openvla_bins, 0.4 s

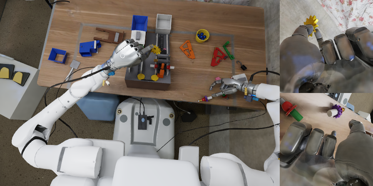R 420 -2 983, -61 57 55, -9 64 -76, 40, tips -64 -136 237, -61 -188 238, -29 -143 139, -8 -144 134, 11 -149 126. L 47 -182 714, 67 -49 56, 26 -55 -79, 4, tips -58 159 216, -58 173 218, -33 153 124, -12 156 120, 8 161 112. Camera 1037, 0 -20 -98

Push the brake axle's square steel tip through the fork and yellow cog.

137 134 136 125 131 129 103 128 128 128 128 128 128 128 128 128 128 128 128 128 128 128 128 128 128 128 128 128 0 128 128 128 128 128 128 128 128 128 128 128 128 128 128 128
